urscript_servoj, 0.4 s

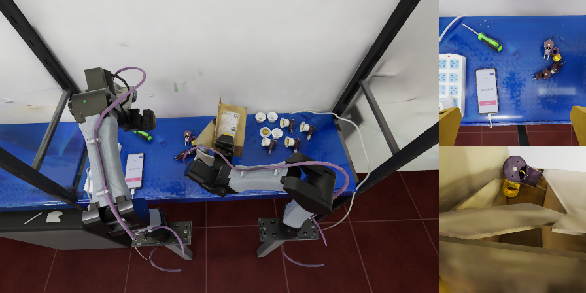R joints 68 90 48 -15 79 -33, 265 -20 172, 94 -29 -16, 15 -5 99, 84. L joints 14 78 98 -84 7 12, 276 276 303, 46 -1 -89, 0 -100 1, 93. Camera -169 11 890, 51 0 -86, -3 -100 -2
servoj([1.1782, 1.5642, 0.8329, -0.2704, 1.3855, -0.5728]) # right
rq_move(25) # right
servoj([0.2376, 1.3529, 1.7099, -1.4594, 0.1215, 0.2039]) # left
rq_move(0) # left

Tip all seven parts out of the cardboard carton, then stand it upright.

servoj([1.1838, 1.5756, 0.8167, -0.0760, 1.4366, -0.7032]) # right
rq_move(41) # right
